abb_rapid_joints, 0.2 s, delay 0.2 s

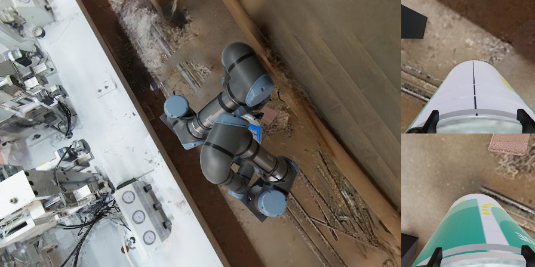R joints -286 -128 -135 -11 88 -33, -331 -61 440, 8 1 -100, -29 96 -2, 87. L joints -161 -137 -158 24 86 -88, -66 30 435, -8 0 -100, 29 -96 -2, 88. Camera 155 17 1922, -13 -13 -98, -72 70 0
T_ROB_R: MoveAbsJ [-286.1,-128.3,-135.2,-11.1,88.4,-33.4], vmax, fine, tool0;
T_ROB_R: g_MoveTo 87.3;
T_ROB_L: MoveAbsJ [-160.7,-136.9,-158.0,23.5,85.7,-88.2], vmax, fine, tool0;
T_ROB_L: g_MoveTo 87.6;

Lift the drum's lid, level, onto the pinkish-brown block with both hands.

T_ROB_R: MoveAbsJ [-284.5,-122.3,-133.9,-19.6,88.5,-35.7], vmax, fine, tool0;
T_ROB_R: g_MoveTo 87.2;
T_ROB_L: MoveAbsJ [-166.8,-123.8,-160.7,13.6,84.6,-98.2], vmax, fine, tool0;
